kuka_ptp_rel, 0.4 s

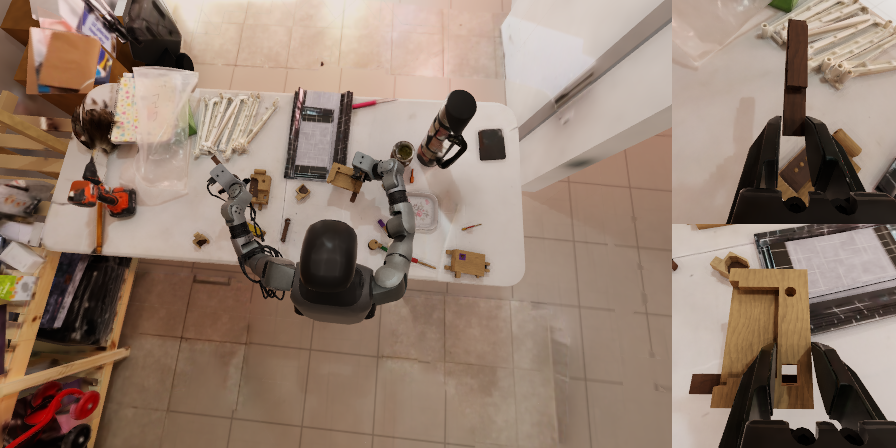R joints -78 -24 31 52 6 18 69, 391 -26 109, 17 68 -71, 97 -23 1, 28. L joints -29 46 30 2 -74 55 55, 312 403 123, 56 53 -63, 74 -67 9, 18. Camera -8 -13 1044, 21 3 -98, 12 -99 -1

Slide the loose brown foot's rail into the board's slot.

R: GRIP(13.2)
L: PTP_REL {A1 4.57, A2 -8.11, A3 -8.63, A4 -16.51, A5 -7.83, A6 6.93, A7 7.43}
L: GRIP(3.3)
